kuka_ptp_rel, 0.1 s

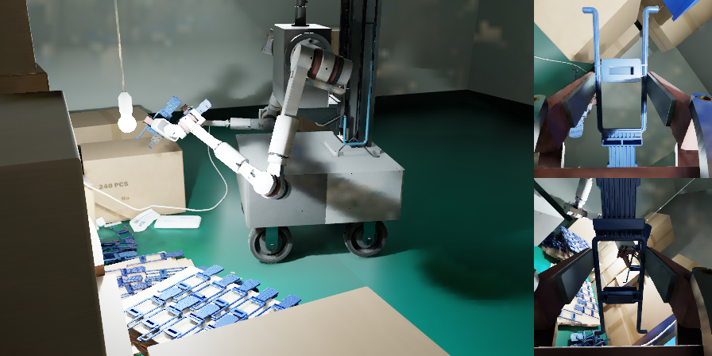R joints 108 -71 -89 -73 118 92 -138, 469 -191 488, 7 98 18, 62 -18 76, 55. L joints -108 -69 131 -113 -66 39 -104, 597 25 506, 32 -93 -19, 75 13 65, 55. Torso joints 43. Base. Head -5 58. Camera 419 1890 975, -12 -93 -34, -99 13 0

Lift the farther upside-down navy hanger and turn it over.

R: GRIP(43.5)
L: GRIP(43.5)
SET_base({forward -1.8, left -4.4, turn_left -0.56})
